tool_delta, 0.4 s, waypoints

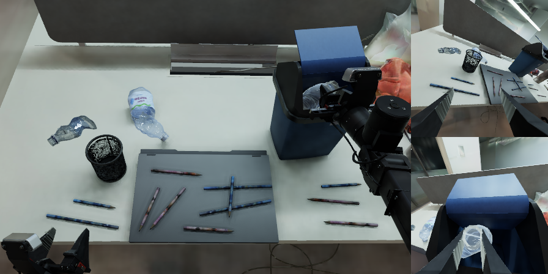R 292 579 537, -26 19 95, 96 15 23, 26. L -263 727 253, 25 18 95, 90 -40 -16, 88. Camera 856, 2 82 57, 100 -3 0

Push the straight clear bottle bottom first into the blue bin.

R502501500499501500474
